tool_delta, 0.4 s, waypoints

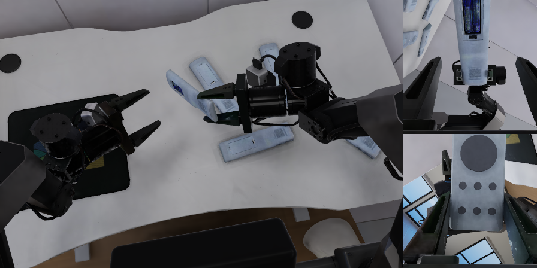R 12 590 254, -96 28 2, 23 86 -46, 49. L -105 619 261, 78 15 60, -19 -86 47, 75. Camera 778, 0 95 32, 100 0 0

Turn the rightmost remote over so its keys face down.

R486496514503497501486 L500500500500500500501
